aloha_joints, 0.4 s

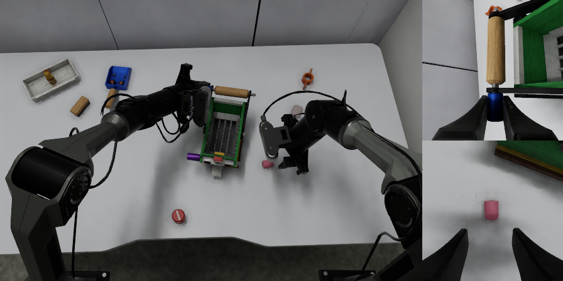R joints 15 104 -62 14 49 -94, 310 -166 67, -4 25 -97, 99 17 0, 47. L joints -21 119 -73 66 -21 20, 471 22 119, 57 -62 -54, -62 11 -78, 17. Camera 9 2 853, 40 0 -92, -1 -100 -1
[-0.374, 2.077, -1.277, 1.148, -0.367, 0.347, 0.17, 0.263, 1.823, -1.076, 0.252, 0.850, -1.648, 0.47]

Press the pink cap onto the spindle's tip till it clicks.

[-0.374, 2.077, -1.277, 1.148, -0.367, 0.347, 0.00, 0.258, 1.835, -1.067, 0.256, 0.830, -1.653, 0.47]
